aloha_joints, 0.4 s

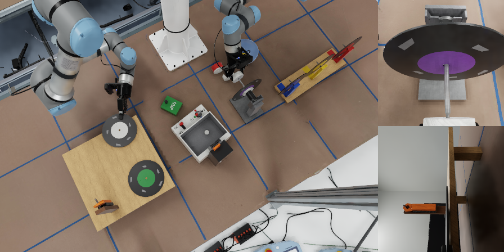R joints -11 -81 109 -175 44 283, 265 -477 105, 84 -55 0, 0 0 -100, 3. L joints -18 -117 -119 -84 -78 -78, 384 136 151, 42 1 -91, 2 -100 0, 61. Camera 787 -377 1445, -22 13 -97, 50 86 0
[-0.321, -2.049, -2.077, -1.467, -1.365, -1.367, 0.69, -0.191, -1.420, 1.896, -3.054, 0.765, 4.944, 0.04]

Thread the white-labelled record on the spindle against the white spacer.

[-0.421, -2.091, -1.996, -1.518, -1.449, -1.312, 0.24, -0.203, -1.428, 1.943, -3.100, 0.775, 4.953, 0.00]
